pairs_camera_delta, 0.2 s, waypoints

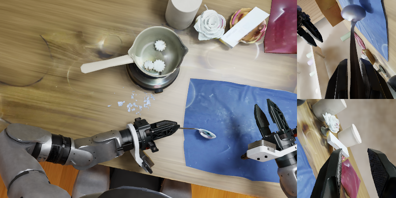R 250 17 742, -35 -92 20, 48 -35 -80, 30. L 60 66 807, 93 -24 27, -34 -32 89, 13. Camera 870, 5 -13 -99

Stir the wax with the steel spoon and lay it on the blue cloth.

R: position x=+0 y=+0 z=+0 rotation rx=+0.1 ry=+0.0 rz=+0.0 grip=+1 | L: position x=+1 y=+3 z=-2 rotation rx=-0.1 ry=+0.5 rz=+0.4 grip=-13
